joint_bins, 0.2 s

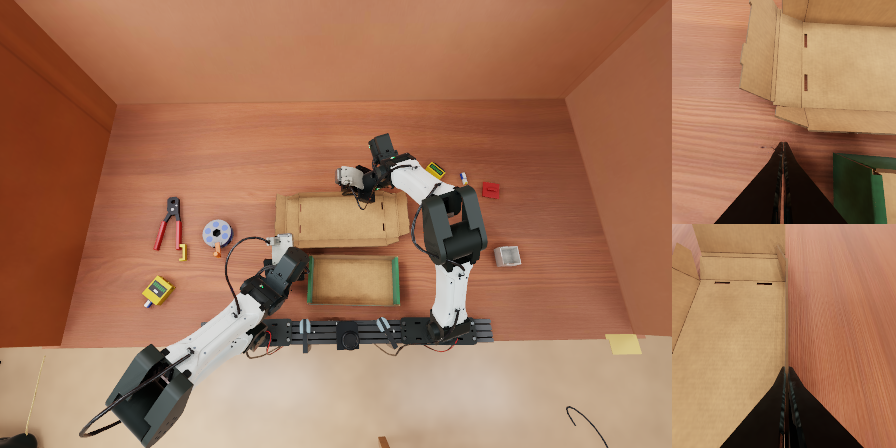R joints 18 126 86 -34 -40 -68, 403 -7 31, 0 67 -74, 100 1 2, 2. L joints -40 59 15 -16 -21 -35, 208 161 26, 59 0 -81, 3 -100 3, 0. Camera 39 25 878, 30 0 -95, -1 -100 0

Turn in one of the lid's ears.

128 128 128 128 128 128 0 137 136 133 144 131 139 0
